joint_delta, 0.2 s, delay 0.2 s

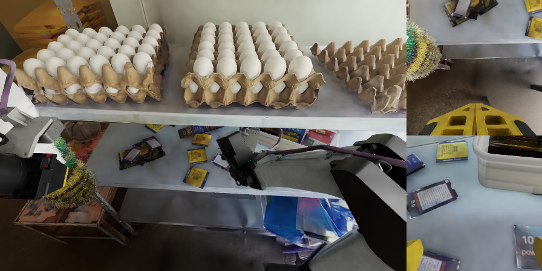R joints 38 92 41 3 41 36, 375 -176 82, 74 -37 -56, -45 -89 0, 94. L joints 30 66 90 -89 14 27, 215 265 302, 46 -10 -88, -21 -98 0, 0. Camera -4 5 598, 68 -6 -73, -14 -99 -4

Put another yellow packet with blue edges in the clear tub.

R638577675184445684501
